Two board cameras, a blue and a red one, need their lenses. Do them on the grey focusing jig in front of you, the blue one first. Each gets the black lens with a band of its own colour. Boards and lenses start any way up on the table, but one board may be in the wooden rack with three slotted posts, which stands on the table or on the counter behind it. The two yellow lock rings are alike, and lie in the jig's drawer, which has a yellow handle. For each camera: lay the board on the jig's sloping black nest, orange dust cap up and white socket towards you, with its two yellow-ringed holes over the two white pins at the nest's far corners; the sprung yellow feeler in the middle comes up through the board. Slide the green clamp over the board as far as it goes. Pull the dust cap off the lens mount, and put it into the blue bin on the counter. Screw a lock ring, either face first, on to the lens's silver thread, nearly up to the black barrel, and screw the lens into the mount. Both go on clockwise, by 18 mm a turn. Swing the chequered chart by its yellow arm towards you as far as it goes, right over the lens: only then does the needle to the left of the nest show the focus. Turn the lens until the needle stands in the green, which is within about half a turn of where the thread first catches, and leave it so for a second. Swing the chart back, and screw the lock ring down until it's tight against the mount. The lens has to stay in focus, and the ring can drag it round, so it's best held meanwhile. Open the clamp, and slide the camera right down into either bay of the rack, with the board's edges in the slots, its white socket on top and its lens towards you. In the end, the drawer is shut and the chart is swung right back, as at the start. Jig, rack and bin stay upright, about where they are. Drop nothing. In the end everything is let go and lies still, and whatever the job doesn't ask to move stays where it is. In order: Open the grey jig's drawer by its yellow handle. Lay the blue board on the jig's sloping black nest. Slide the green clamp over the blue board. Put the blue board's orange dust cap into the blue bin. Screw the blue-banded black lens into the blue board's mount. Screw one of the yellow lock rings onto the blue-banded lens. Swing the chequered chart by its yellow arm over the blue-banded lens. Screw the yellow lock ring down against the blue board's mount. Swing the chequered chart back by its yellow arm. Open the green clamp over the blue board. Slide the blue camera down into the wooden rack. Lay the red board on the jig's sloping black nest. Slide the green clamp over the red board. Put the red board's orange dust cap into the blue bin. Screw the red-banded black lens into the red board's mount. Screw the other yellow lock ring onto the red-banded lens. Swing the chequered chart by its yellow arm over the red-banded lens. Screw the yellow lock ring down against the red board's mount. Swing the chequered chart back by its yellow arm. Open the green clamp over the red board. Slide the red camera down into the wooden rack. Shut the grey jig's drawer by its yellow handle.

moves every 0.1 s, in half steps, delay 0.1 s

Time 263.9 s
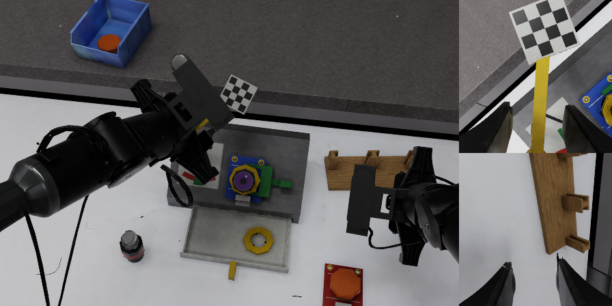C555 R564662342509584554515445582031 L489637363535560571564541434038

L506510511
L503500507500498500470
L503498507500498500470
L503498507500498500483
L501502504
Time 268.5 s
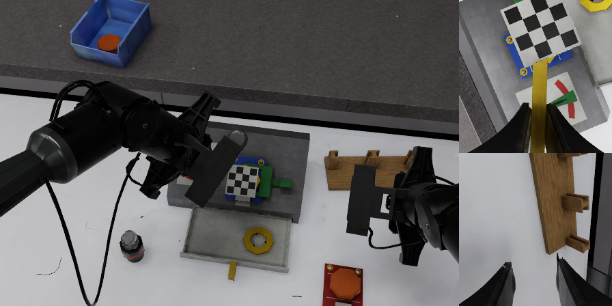C555 R564662342509584554515445582031 L492646353539584537447554434011

hold
hold
hold
hold
hold
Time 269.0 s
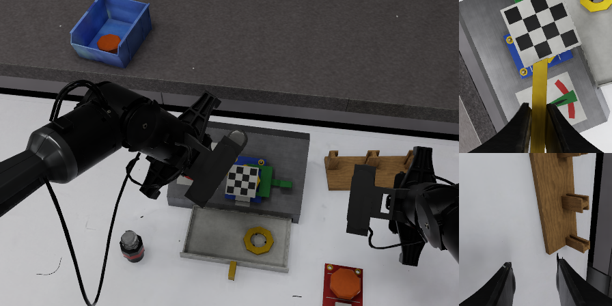C555 R564662342509584554515445582031 L492646353539584537447554434011

L501498506498486488500
L504492509496472478500
L509488517496460470500
L515484524497452462500
L515480526497450460500
L513478526497448460500
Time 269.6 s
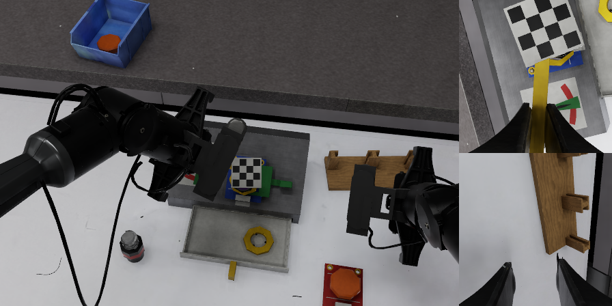C555 R564662342509584554515445582031 L493645354542581542464557426010

L509478527497448460500
L506478529498448460500
L503478528498452460500
L501478528499454462500
L499478527499456464500
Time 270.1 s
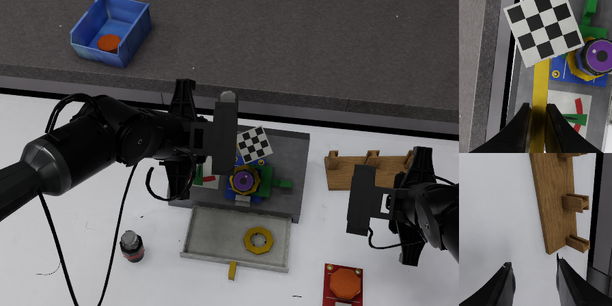C555 R564662342509584554515445582031 L493643358543573553501558419010

L499478527499456464500
L497480525502456465500
L495478525502458465500
L492480524500458465500
L492480522497458464500
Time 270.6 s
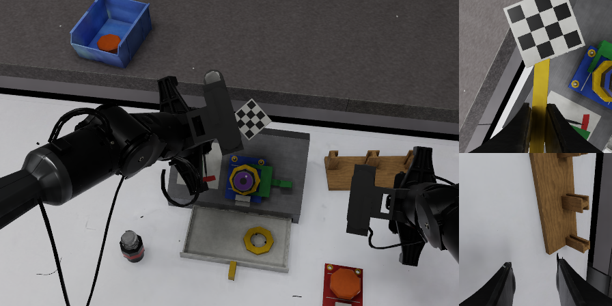C555 R564662342509584554515445582031 L492640362539566564534554423010

L492484520498464468500
L493486516499468472500
L494488511496470470500
L494490509494470469500
L497492507496478476500
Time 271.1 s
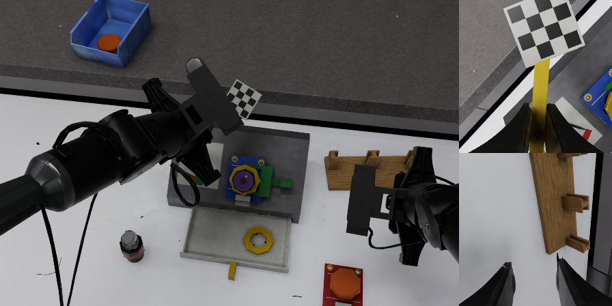C555 R564662342509584554515445582031 L491639364534562571559545433010

L499494504497486482500
L500494502498494488500
L500494502498494490500
L500494502498494490500
L500494502500494490500
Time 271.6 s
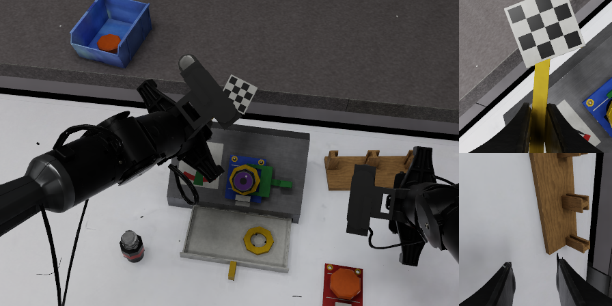C555 R564662342509584554515445582031 L490638365533561572564542435010

L500494502498494490500
L500494502498494490500
L500494502498494490500
L500494502498494490500
L500494502500494490500
L500494502500494490500
L500494502498494490500
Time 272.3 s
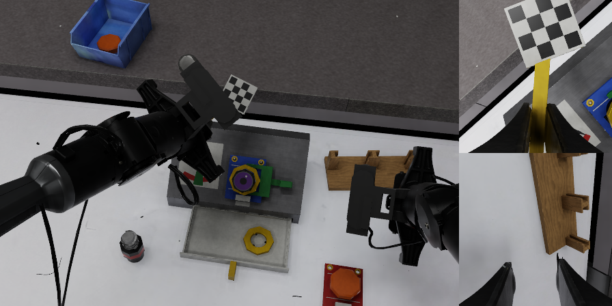C555 R564662342509584554515445582031 L490638365533561572564542436010

L500494502498494490500
L500494502498494490500
L500494502498494490524
L500494502498494490524
L498492502498494490514
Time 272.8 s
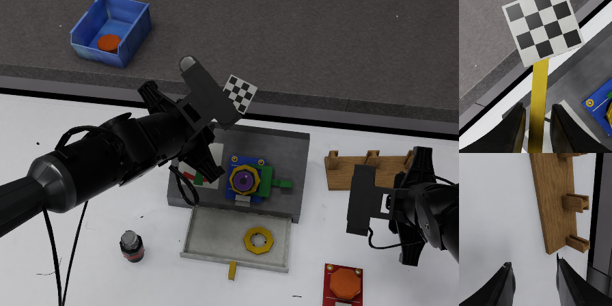C555 R564662342509584554515445582031 L490640365533561572565541436026

L498484500500496492500
L498486498
L498486498
L498488498
L489486484500500502500
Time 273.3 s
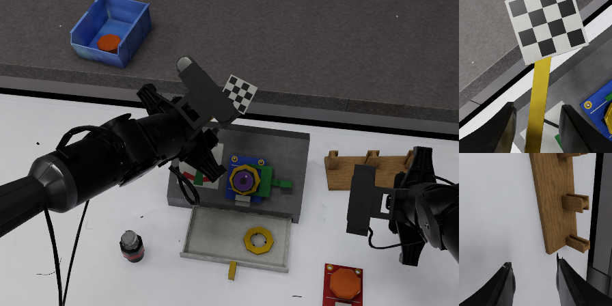C555 R564662342509584554515445582031 L490640365533561572567538437033

L480488469497498505500
L479486451491492504528
L481484441485486505528
L498488427476478501516
L511494419469472498500
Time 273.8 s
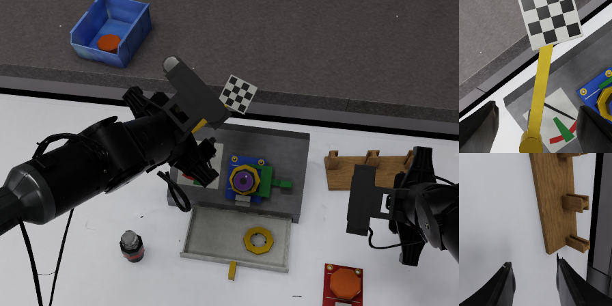C555 R564662342509584554515445582031 L487635359530564571571535439060

L525500430470468493500
L534502443474466493500
L543526469478466494500
L549554491479468498500
L543576504483472505500
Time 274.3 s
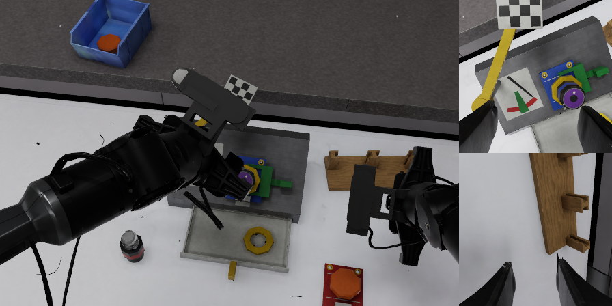C555 R564662342509584554515445582031 L494633347522573565585518451061

L534578508485478509500
L523566506490482510500
L515554505492486512500
L505536503496492511500
L498530500496494513500
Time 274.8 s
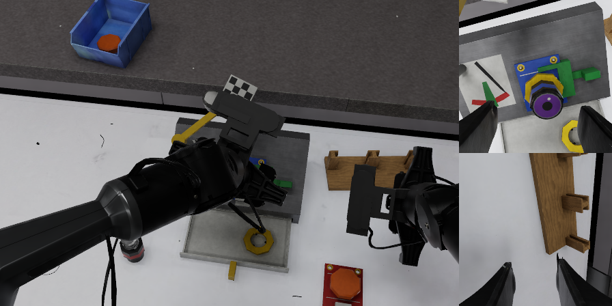C555 R564662342509584554515445582031 L502645348515578561592513462061

L496528501498496513500
L498528500498496513500
L496528499498496513500
L496526499498496513500
L496526499499496514500
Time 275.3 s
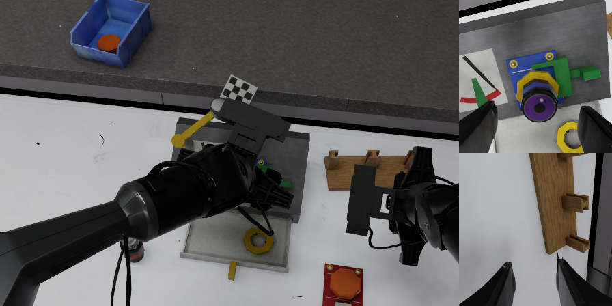C555 R564662342509584554515445582031 L504649349513580559592512464061

L496524499499496514500
L492520500499498514500
L488514500500498512500
L486510499500500512500
L486508499500500512500
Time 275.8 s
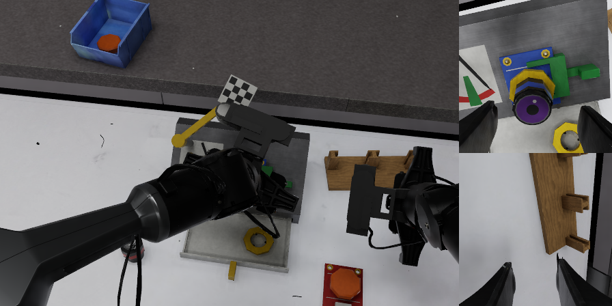C555 R564662342509584554515445582031 L505652349512580558593512465061

L486508499500500512500
L486508499500500512500
L487508498500498512500
L492506500501500508500
L496502499
hold
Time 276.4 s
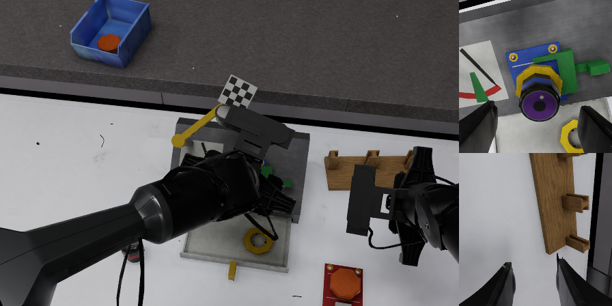C555 R564662342509584554515445582031 L504653349508581558592516465061

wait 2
L502506510502502500500
L504512522
L506524529
L508532533502502500500
L506522529
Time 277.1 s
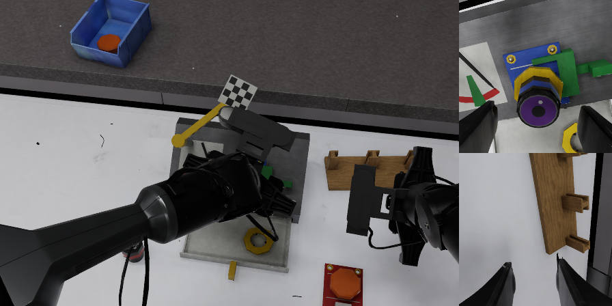C555 R564662342509584554515445582031 L504656350507581559592518464061

L505516526
L504512524
L506512523
L504510524
L504508520
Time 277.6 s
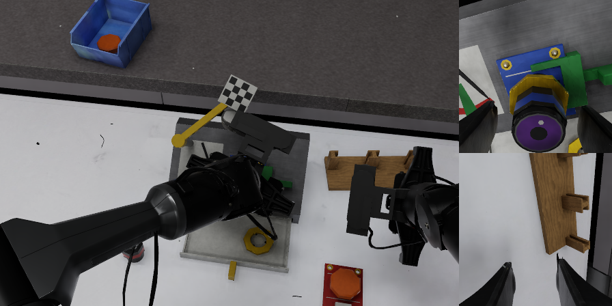C555 R564662342509584554515445582031 L504661353506581559591519463061

L503508518502498498500
L503508516
L501508516
L501502514
L500496512
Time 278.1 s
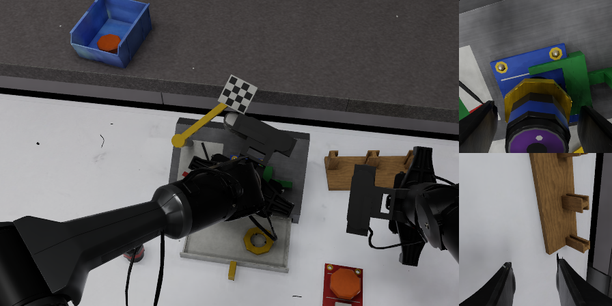C555 R564662342509584554515445582031 L505665355505581559591521463061

L502492510
L502492510
L502492510
L502492510
L501494508
L501496506
L500496502
